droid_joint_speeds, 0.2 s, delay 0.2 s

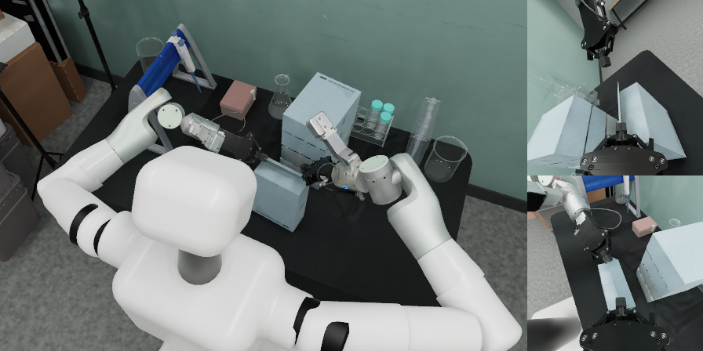R joints 75 65 -72 -120 76 47 18, 393 -49 285, 30 70 -65, 92 -39 0, 0. L joints -26 51 31 -99 -20 -16 -59, 416 72 229, 15 -92 -35, -78 11 -61, 1. Camera -250 -233 1255, 50 23 -83, 42 -91 0

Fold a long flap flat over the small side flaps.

[0.00, 0.00, 0.00, 0.00, 0.00, 0.00, 0.00, 1.00, 0.00, 0.00, -0.01, 0.00, 0.00, 0.00, -0.01, 1.00]
